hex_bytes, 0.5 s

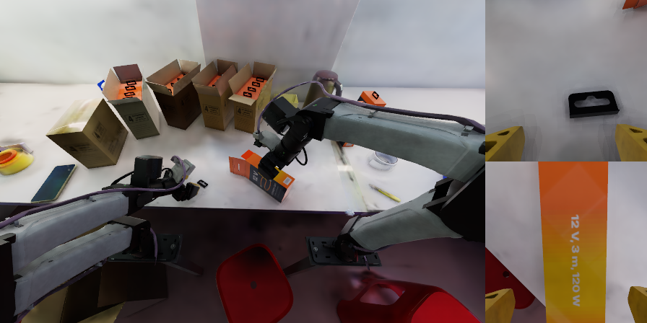R 102 433 328, -21 96 20, 67 -1 74, 77. L -198 542 330, 47 67 57, 77 -1 -63, 63. Camera 579, 0 78 62, 100 0 0

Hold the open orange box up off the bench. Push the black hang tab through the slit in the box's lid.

8008008008008008003157FD8F78348167F57F456C
